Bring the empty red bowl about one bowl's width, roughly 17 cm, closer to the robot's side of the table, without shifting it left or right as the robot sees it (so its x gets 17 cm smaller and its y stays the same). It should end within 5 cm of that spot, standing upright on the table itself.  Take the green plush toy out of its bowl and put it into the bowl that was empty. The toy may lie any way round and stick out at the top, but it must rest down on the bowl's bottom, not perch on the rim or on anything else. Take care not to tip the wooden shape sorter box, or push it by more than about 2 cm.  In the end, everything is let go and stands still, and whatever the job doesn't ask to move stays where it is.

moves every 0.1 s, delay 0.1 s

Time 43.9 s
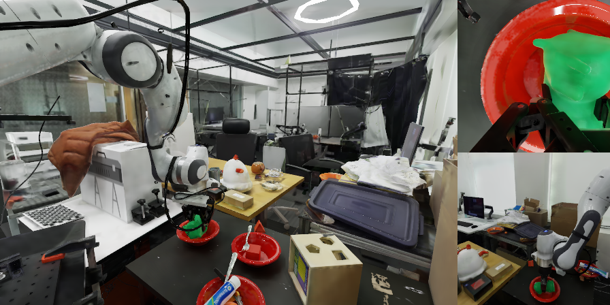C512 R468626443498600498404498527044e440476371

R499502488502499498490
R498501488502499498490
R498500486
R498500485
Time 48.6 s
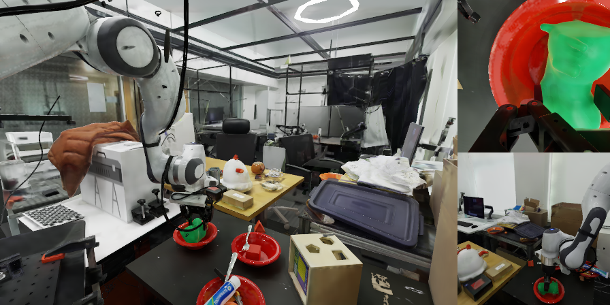C512 R469621440501600502403501526059e440469368

R494434486497501502514
R492438485497501502526
R491441485498501503516
R491459486498500503514
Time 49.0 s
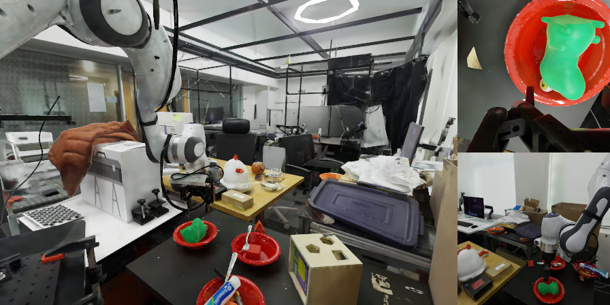C512 R470603441502600502404502527077e437456363

R491475486498500503506
R491488487498499503500
R492495489498499503500
R493497491499499503500
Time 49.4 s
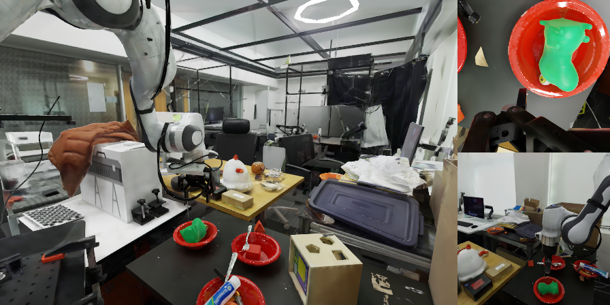C512 R469595439503600501404502527088e435450360

R494496492499499503500
R496495494
R498495495
R499496498
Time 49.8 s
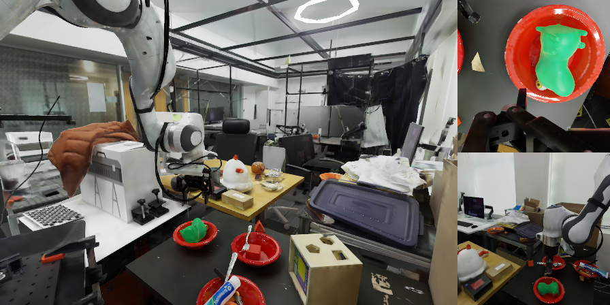C512 R468595438500600500404500527088e435449359

R499498499
hold
hold
hold
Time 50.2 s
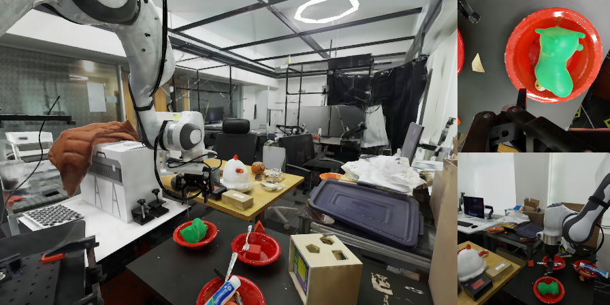C512 R467594437500600500404500527088e435448359

hold
hold
hold
hold
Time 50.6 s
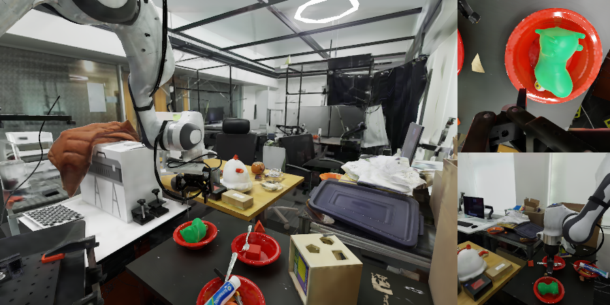C512 R467594437500600500404500526088e435448359

hold
hold
hold
hold
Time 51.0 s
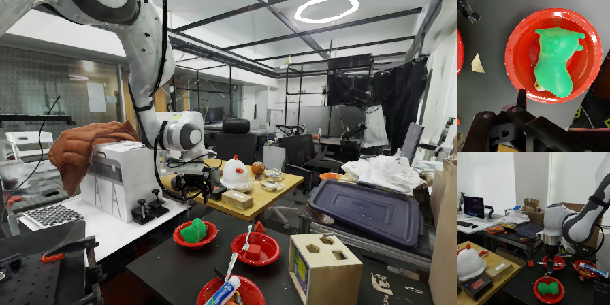C512 R467594437500600500404500526088e435448359

hold
hold
hold
hold
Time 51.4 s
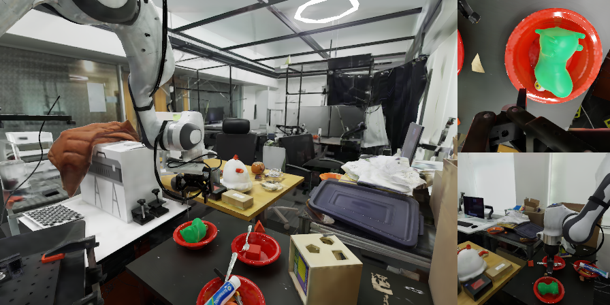C512 R467594437500600500404500526088e435448359

done
